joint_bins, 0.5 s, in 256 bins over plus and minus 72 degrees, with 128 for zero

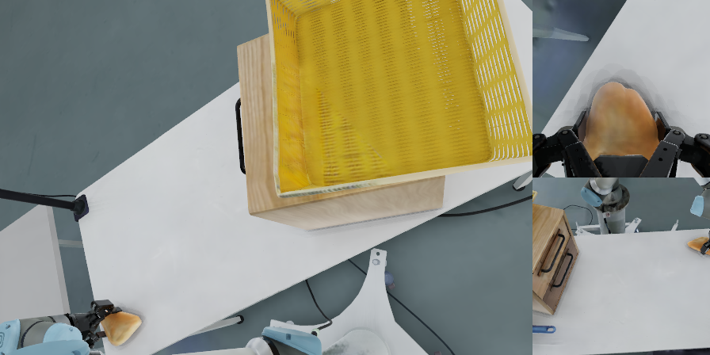R joints 182 -122 -97 -51 90 27, 105 633 11, 0 -1 -100, 92 -40 0, 78. Camera 350 -251 887, 20 43 -88, 9 -90 -42

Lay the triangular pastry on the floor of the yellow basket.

119 153 115 115 128 114 110
